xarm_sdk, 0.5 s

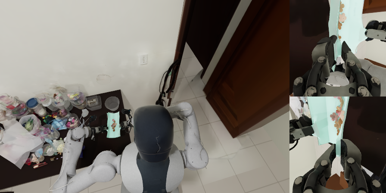R 328 215 200, 11 75 -65, 15 -66 -73, 8. L 320 328 201, 34 -67 -65, -5 -71 70, 8. Camera -110 32 1349, 52 -3 -85, -8 -100 -1
right.set_servo_cartesian([327.7, 215.0, 199.7, -131.7, -10.7, 1.0])
right.set_gripper_position(56)
left.set_servo_cartesian([319.8, 327.6, 201.2, 133.0, -16.1, 12.5])
left.set_gripper_position(56)

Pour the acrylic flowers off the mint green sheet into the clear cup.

right.set_servo_cartesian([355.9, 219.5, 199.0, -131.8, -11.3, -0.4])
right.set_gripper_position(0)
left.set_servo_cartesian([349.8, 333.0, 200.5, 132.9, -16.9, 11.7])
left.set_gripper_position(0)
